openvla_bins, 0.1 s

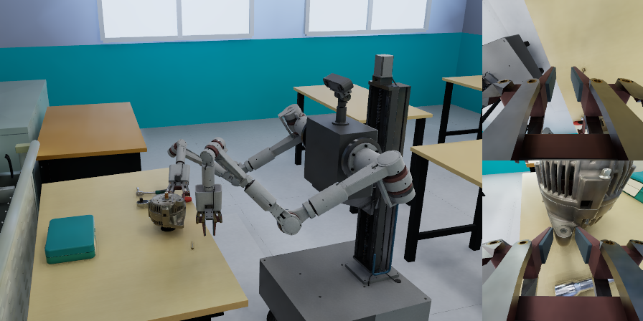R -260 181 2004, 1 80 -60, -100 0 -2, 35. L -110 244 1709, -2 81 58, -100 3 -8, 24. Base. Camera 913, 0 -94 -34

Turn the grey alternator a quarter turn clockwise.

130 128 128 129 133 130 0 128 128 128 128 128 128 80 128 128 128
